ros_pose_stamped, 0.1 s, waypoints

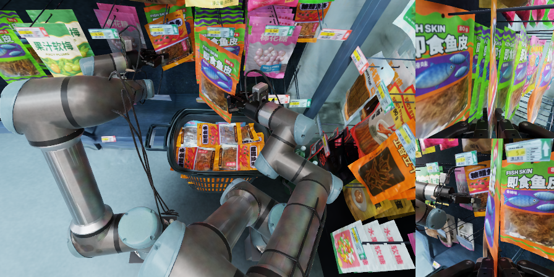R 416 -58 577, 74 60 -31, 61 -79 -6, 3. L 664 187 560, 50 -84 -21, -84 -53 12, 10. Camera -154 24 1172, 55 -1 -84, -2 -100 0
right_pose: {position: {x: 0.4156, y: -0.0585, z: 0.5775}, orientation: {x: -0.771, y: -0.246, z: -0.546, w: 0.216}}
right_gripper: {position: 0.0029}
left_pose: {position: {x: 0.6638, y: 0.1873, z: 0.5599}, orientation: {x: 0.698, y: -0.342, z: 0.528, w: 0.341}}
left_gripper: {position: 0.0102}

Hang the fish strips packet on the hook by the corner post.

right_pose: {position: {x: 0.4157, y: -0.0581, z: 0.5777}, orientation: {x: -0.770, y: -0.247, z: -0.546, w: 0.220}}
right_gripper: {position: 0.0002}
left_pose: {position: {x: 0.6645, y: 0.1820, z: 0.5603}, orientation: {x: 0.697, y: -0.344, z: 0.527, w: 0.344}}
left_gripper: {position: 0.0002}
